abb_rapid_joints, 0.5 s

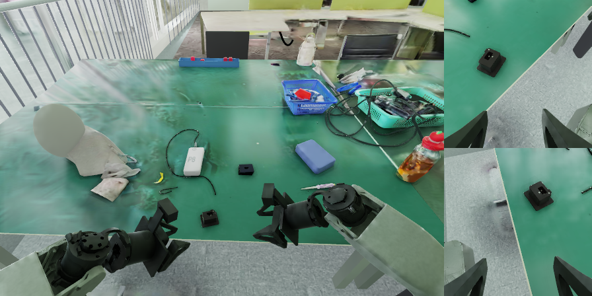R joints -18 -43 32 123 -19 -52 44, 461 -38 115, 21 72 -66, 96 -28 0, 62. L joints -9 63 -12 -136 51 45 7, 419 161 124, 49 -59 -64, -77 -64 0, 51. Torso joints -450. Base. Camera 155 61 624, 77 0 -64, -1 -100 0
T_ROB_R: MoveAbsJ [-17.6,-43.5,32.5,122.6,-18.7,-51.8,44.4], vmax, fine, tool0;
T_ROB_R: g_MoveTo 62.2;
T_ROB_L: MoveAbsJ [-9.1,63.0,-11.8,-136.1,51.2,45.1,7.1], vmax, fine, tool0;
T_ROB_L: g_MoveTo 50.6;
Set_torso [-450.0];
Set_base [0.0,0.0,0.0];

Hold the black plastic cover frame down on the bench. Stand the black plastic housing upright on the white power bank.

T_ROB_R: g_MoveTo 62.6;
T_ROB_L: g_MoveTo 51.1;
Set_base [21.2,12.3,0.0];
